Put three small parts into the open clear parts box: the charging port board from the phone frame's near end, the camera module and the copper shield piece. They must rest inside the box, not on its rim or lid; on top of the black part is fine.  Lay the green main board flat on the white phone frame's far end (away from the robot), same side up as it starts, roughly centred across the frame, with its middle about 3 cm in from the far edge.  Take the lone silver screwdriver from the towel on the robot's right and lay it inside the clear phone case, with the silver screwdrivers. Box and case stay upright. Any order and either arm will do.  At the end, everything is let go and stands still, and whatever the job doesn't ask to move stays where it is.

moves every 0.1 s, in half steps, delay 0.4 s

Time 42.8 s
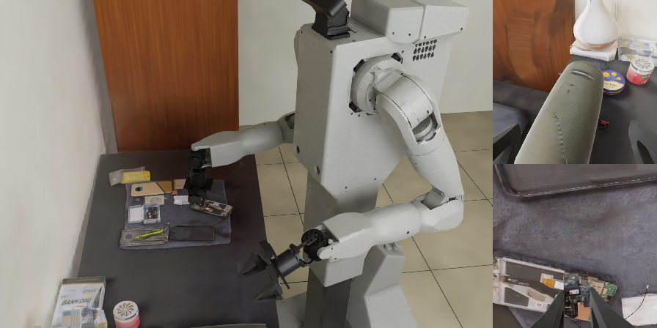C534 R454818639502600501401502511020e555759678 L499770488415538462460501592089e642756559 E500540

R436480500499492502500 L500496500
R436482495498492504500e434478514 L500496500
R434490495499488502500e427474516 L500496500
R422492509503488499500 L500496500
R432482509501492503500 L500496500
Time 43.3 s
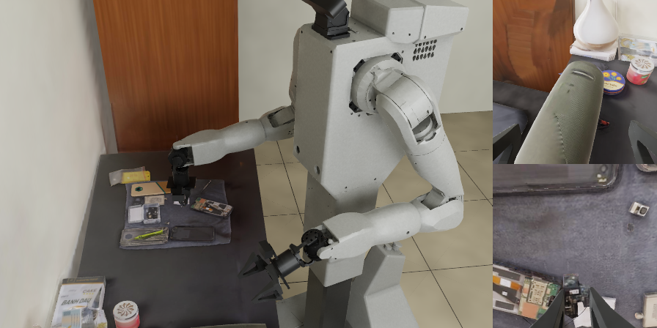C534 R438817639502600500400502503020e538758679 L499770488415538462460501592089e642756559 E500540

R431482497498490504500 L500496500
R434490495499486502500e437474498 L500496500
R438500501500488500500e435472499 L500496500
R454488504500492500500 L500494500
R454484505498496504500 L500496500
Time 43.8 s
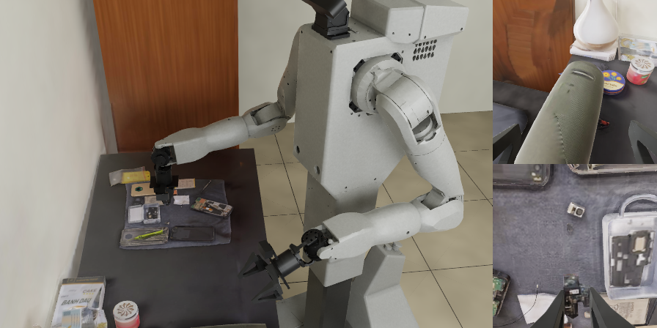C534 R423816639501600500400501494020e523754679 L499770488415538462460501592089e642756559 E500540

R463496499499494502500 L500496500
R470504498 L500496500
R476502494500496500500 L500496500
R482496492e478486499 L500496500
R488498492e485486504 L500496500
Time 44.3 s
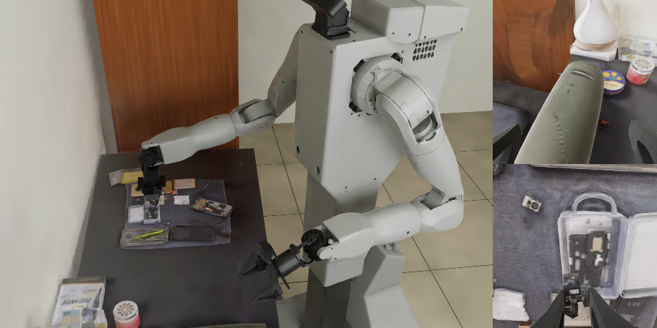C534 R412818640501600500401501486020e513751678 L499770488415538462460501592089e642756559 E500540

R495502496 L500496500
R497504503 L500496500
R498506499 L500496500
R497504497 L500496500
R497498497 L500496500
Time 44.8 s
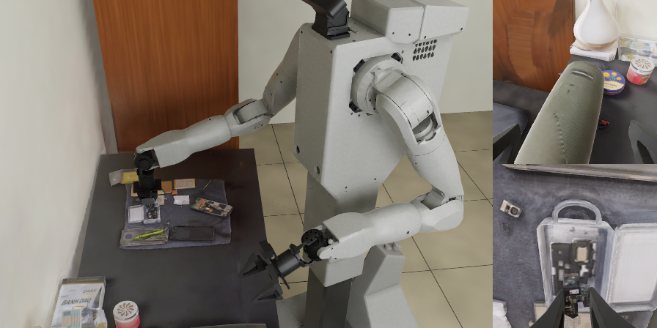C534 R409821638501600500401501483020e509749676 L499770488415538462460501592089e642756559 E500540

R496492494 L500496500
R497492492 L500496500
R498490495 L500496500
R498492495 L500496500
R498492495 L500496500
